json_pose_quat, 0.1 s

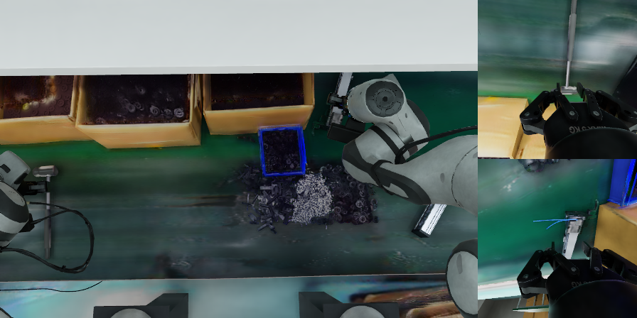R 608 -293 90, 32 -10 -94, 30 96 0, 69. L 384 550 91, 13 1 -99, -8 100 0, 45. Camera 241 17 1059, 22 0 -98, -1 -100 0
{"right": {"position": [0.608, -0.293, 0.090], "rotation": [0.166, 0.148, 0.975, -0.024], "gripper": 0.069}, "left": {"position": [0.384, 0.550, 0.091], "rotation": [0.068, -0.040, 0.997, 0.003], "gripper": 0.045}}

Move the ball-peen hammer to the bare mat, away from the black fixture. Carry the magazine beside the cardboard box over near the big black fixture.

{"right": {"position": [0.614, -0.292, 0.087], "rotation": [0.166, 0.152, 0.974, -0.025]}, "left": {"position": [0.384, 0.554, 0.085], "rotation": [0.065, -0.040, 0.997, 0.003]}}
